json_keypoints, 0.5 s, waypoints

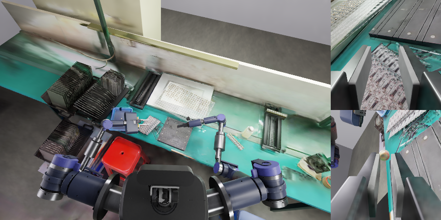R 485 -101 120, -8 94 -33, 51 -24 -82, 9. L 522 141 99, 28 -87 -40, -94 -17 -29, 24. Camera -119 6 1272, 54 0 -84, 3 -100 2
{"right": {"points": [495.0, -214.0, 158.8, 477.7, -97.5, 131.8, 492.8, -104.5, 107.6]}, "left": {"points": [487.5, 246.1, 147.1, 500.7, 137.6, 92.7, 542.4, 145.2, 105.6]}}

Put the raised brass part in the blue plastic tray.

{"right": {"points": [497.2, -174.1, 149.6, 481.7, -55.6, 133.4, 493.7, -59.1, 113.7]}, "left": {"points": [492.3, 126.5, 120.8, 479.6, 6.9, 100.4, 517.4, 7.1, 123.5]}}
